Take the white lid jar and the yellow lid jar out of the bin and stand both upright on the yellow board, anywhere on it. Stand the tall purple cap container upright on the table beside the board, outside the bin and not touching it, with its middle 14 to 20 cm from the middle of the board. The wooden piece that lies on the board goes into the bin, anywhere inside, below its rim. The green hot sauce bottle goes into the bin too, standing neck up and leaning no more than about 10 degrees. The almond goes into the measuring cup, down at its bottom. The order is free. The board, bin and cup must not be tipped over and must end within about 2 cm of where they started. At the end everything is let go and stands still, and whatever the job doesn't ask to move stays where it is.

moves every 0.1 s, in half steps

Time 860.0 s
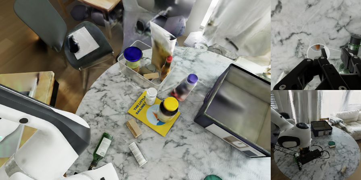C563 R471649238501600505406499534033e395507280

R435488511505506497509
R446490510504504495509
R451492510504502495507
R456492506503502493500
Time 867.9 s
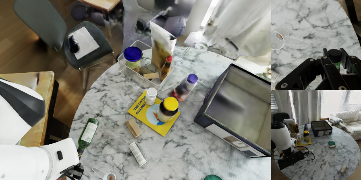C563 R451643251506600501405505531026e372498289

R542452558475482481490
R543450555475482481490
R546448563474480479490
R548448566474478479490
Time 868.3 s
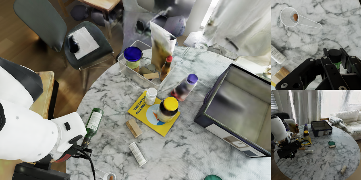C563 R458637260513599490403515519026e368497293

R546450563474480479490
R546450560474480479490
R547448558473480478490
R545450552474480479490
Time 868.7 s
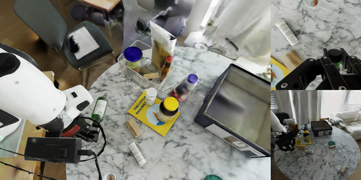C563 R467631270523595480403524504026e364497298

R548450552474480479490
R552448554474480479490
R553448553475480481490
R560446556475478481490
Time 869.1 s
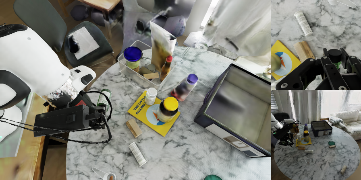C563 R473625279532590470405531490026e362497304

R564446558474478479490
R562448555475478481490
R564448558475478481490
R565446560475478481490
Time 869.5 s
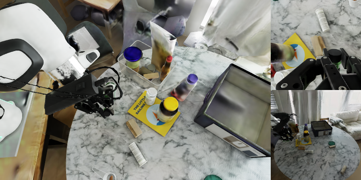C563 R481618289544582463410536474026e362498310

R563448556476480483490
R564448558475480481490
R564448558473480482490
R563450556474480484490
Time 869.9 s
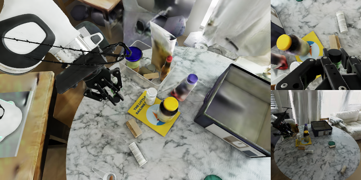C563 R490612298554573459417538459026e363499315

R564448561474480484490
R565448562473478482490
R564450561476480483490
R565450562476480483490e520506515
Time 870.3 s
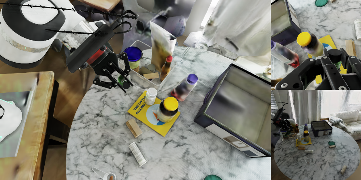C563 R498605307564563457426537444026e364500318

R566448564476480483490
R565452567477480484490
R566456571478478486490
R567458573480476485490
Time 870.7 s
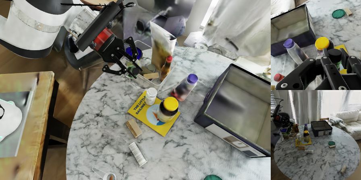C563 R506598316574550456436533431026e366501320

R566460571481478486490
R566458571481478486490
R568458575481478486490
R564458572484478487490e536510510
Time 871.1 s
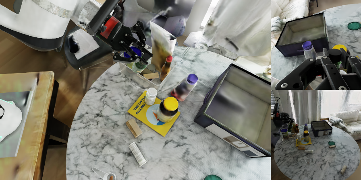C563 R515592326582539459447527420026e371502321

R562460576481476486490e527518535
R558460581478476486490
R550466573480478485490
R539478582476478483490
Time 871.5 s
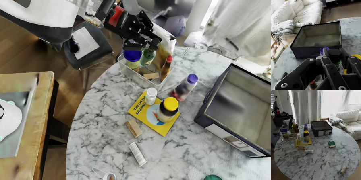C563 R522586336589530466459521411026e373504325

R532490592473476482490
R525498582475478485490
R515516582477480484490
R508532582477480484490
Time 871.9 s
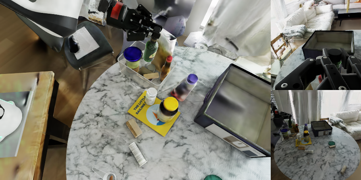C563 R523585348595519474471512405026e372508334

R502538574479482488490e492558591
R504558563483486490490e496566593
R505572550488490489490
R508580543489492491490
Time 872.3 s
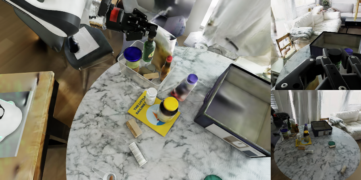C563 R521593357597513480479504402026e371514344

R512562528493494493490
R515558519497496495490
R517550510
R516548509
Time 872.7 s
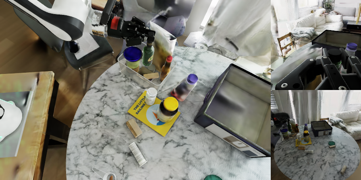C563 R521601359598510481481501402026e371521352

R516546509
R514542510
R514536510
R513526508
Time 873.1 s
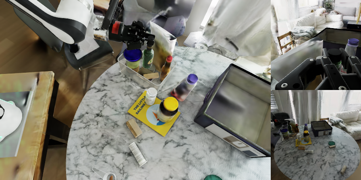C563 R521606359598510482481501402026e372524354

R512524506
R512526506e512524518
R511528505e512526518
R511532505
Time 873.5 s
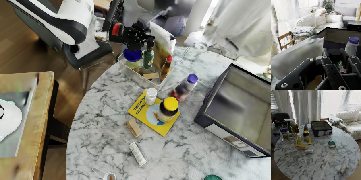C563 R521608359598509482481501402026e372526356

R512528506
R512524506
R512518504
R512516504
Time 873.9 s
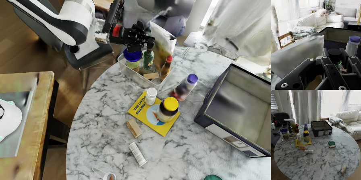C563 R521609360598509482482501402026e372528357

R511516502
R509514503
R507510503
R504506502
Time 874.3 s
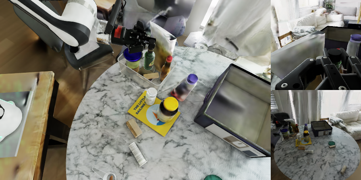C563 R523611360598509482482502402026e374528357

hold
hold
hold
hold
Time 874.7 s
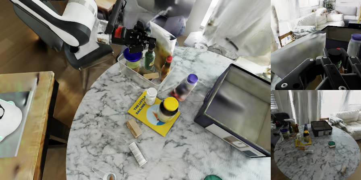C563 R523611360598509482482503402026e374529358

hold
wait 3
R499504498
R499510498
R499516498
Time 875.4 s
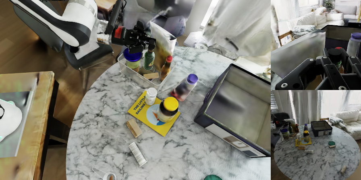C563 R523612360598510482481503402026e374529358

R499522498
R500526500
R500522500
R501520502
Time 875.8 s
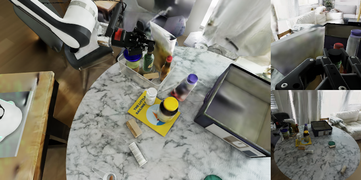C563 R522615360598511482481502402026e374530359

R503518501
R504514502
R504508502
R504504502
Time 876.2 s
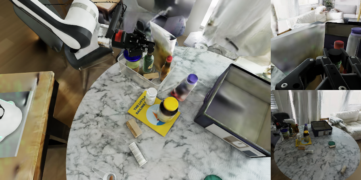C563 R522616360598510482481502402026e375532360

hold
hold
hold
hold
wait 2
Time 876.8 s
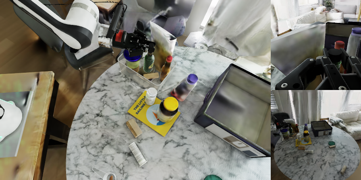C563 R523616360598510482481503402026e375532360

R497504499
R497504499
R497504499
R497504499
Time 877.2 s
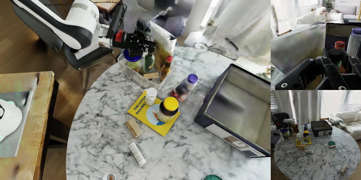C563 R523616360598509482481503402026e375532360

R496504498
R496504498
R496504498498500501520
R496504498498500501520
R496504498498500501520
